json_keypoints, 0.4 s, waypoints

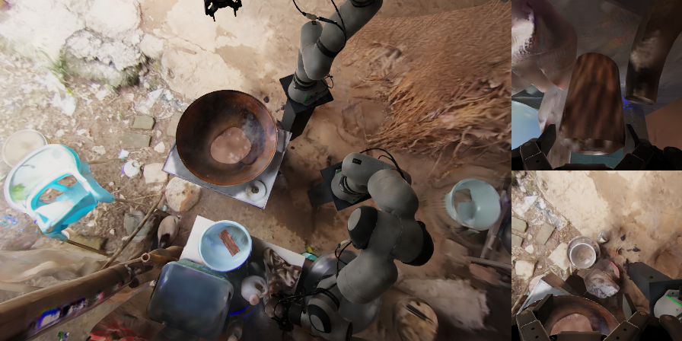R 306 -561 501, 0 0 -100, -99 11 0, 89. L 557 654 221, 66 -29 -70, 37 93 -3, 89. Camera 493 289 1413, -7 -19 -98, -93 36 0
{"right": {"points": [307.0, -561.1, 621.4, 360.7, -567.0, 501.2, 252.2, -555.5, 501.7]}, "left": {"points": [478.2, 688.8, 304.8, 577.0, 705.1, 219.1, 536.9, 603.8, 222.9]}}

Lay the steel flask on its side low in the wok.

{"right": {"points": [307.1, -561.3, 621.6, 360.7, -567.1, 501.3, 252.2, -555.5, 501.9]}, "left": {"points": [479.7, 690.9, 301.2, 578.4, 710.3, 216.0, 538.4, 609.1, 216.0]}}
